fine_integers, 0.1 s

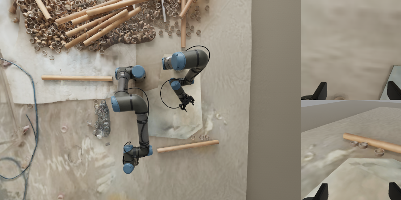R -450 -164 177, -84 -37 -40, -40 91 0, 88. L -736 425 166, -9 -17 -98, 98 -18 -6, 88. Camera -193 258 1477, -6 -6 -100, -25 -96 7
-45023,-16416,17701,4108,-19506,2716,8754,-73586,42529,16620,23363,19684,-2835,8760

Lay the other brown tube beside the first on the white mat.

-45018,-16419,17697,4112,-19501,2719,8737,-75854,39398,16415,23343,19687,-2844,8737
